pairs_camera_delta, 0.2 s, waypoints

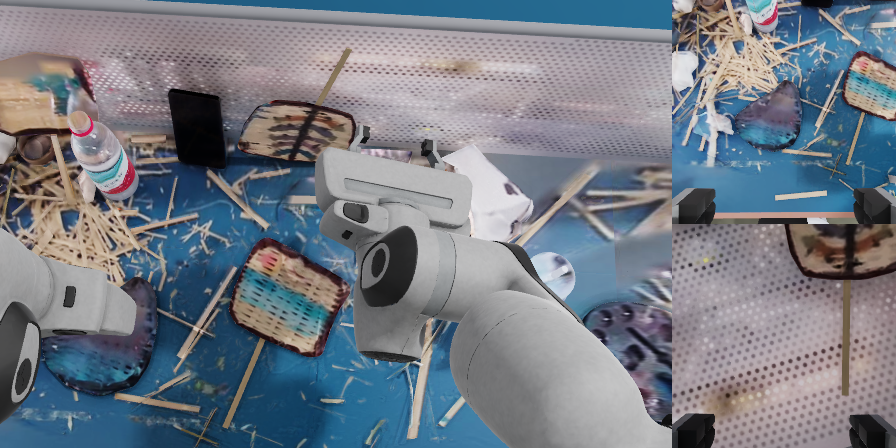R 77 -105 1078, 6 -91 41, -95 -17 -25, 77. L -319 112 963, 1 31 95, 100 6 -3, 78. Camera 1252, 0 -32 -95

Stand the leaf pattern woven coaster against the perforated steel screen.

R: position x=-1 y=-2 z=+2 rotation rx=+0.0 ry=+0.0 rz=+0.1 grip=+1
